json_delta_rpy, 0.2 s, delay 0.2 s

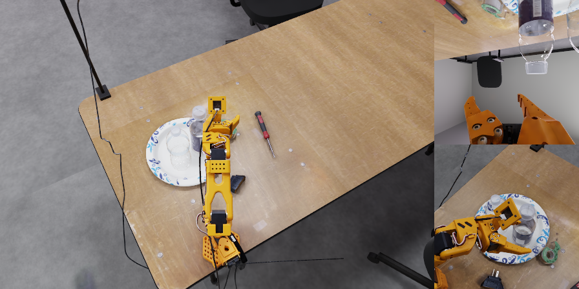R 224 -131 230, 83 -44 -35, 48 88 1, 58. Camera -216 127 908, 46 -26 -85, -49 -87 0

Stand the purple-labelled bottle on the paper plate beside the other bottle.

{"done": true}
